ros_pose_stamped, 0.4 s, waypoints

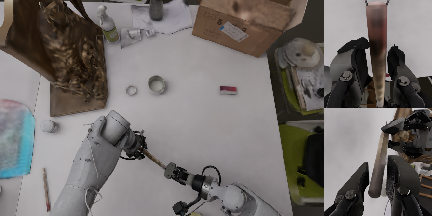R 412 76 154, 34 83 -44, 28 36 89, 19. L 493 179 106, -23 -30 -93, 78 -62 0, 20. Camera 461 99 940, 25 -1 -97, -3 -100 0
right_pose: {position: {x: 0.4124, y: 0.0760, z: 0.1544}, orientation: {x: 0.214, y: 0.822, z: 0.523, w: 0.071}}
right_gripper: {position: 0.0193}
left_pose: {position: {x: 0.4931, y: 0.1787, z: 0.1056}, orientation: {x: 0.883, y: 0.428, z: -0.173, w: 0.083}}
left_gripper: {position: 0.0201}

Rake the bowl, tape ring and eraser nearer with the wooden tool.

right_pose: {position: {x: 0.4127, y: 0.0752, z: 0.1539}, orientation: {x: 0.214, y: 0.822, z: 0.523, w: 0.071}}
right_gripper: {position: 0.0002}
left_pose: {position: {x: 0.4931, y: 0.1787, z: 0.1056}, orientation: {x: 0.884, y: 0.427, z: -0.173, w: 0.083}}
left_gripper: {position: 0.0500}
